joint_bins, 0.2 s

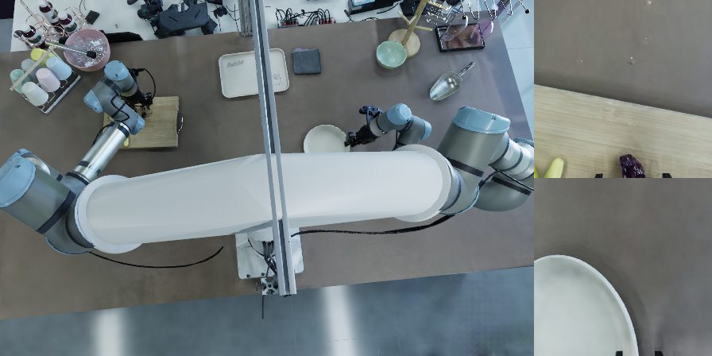R joints 40 -91 90 -23 126 75, 376 -394 33, 1 44 -90, -1 -90 -44, 31. L joints -59 -117 -67 -115 -128 -49, 636 488 42, -1 0 -100, 12 -99 0, 53. Camera -192 6 1647, 27 -2 -96, -10 -99 -1

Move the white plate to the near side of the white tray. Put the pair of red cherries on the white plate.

128 128 128 128 128 128 84 128 128 128 128 128 128 142
